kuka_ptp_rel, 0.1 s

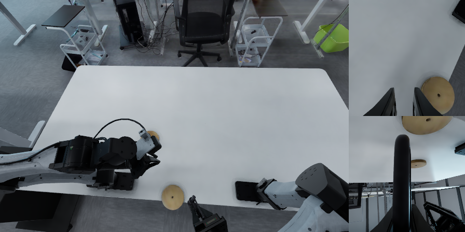R joints 134 97 71 -79 50 -65, -80 -39 161, 67 42 -62, -47 88 8, 13. L joints -78 37 40 -50 -6 -25, 60 104 176, 23 -64 -74, -81 -55 22, 19. Camera -81 1 723, 50 8 -86, 8 -100 -4

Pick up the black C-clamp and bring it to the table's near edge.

R: PTP_REL {A1 1.60, A2 2.67, A3 1.04, A4 -1.03, A5 -0.47, A6 1.27}
R: GRIP(0.0)
L: PTP_REL {A1 1.86, A2 2.39, A3 1.52, A4 -1.46, A5 1.41, A6 0.66}
L: GRIP(16.4)
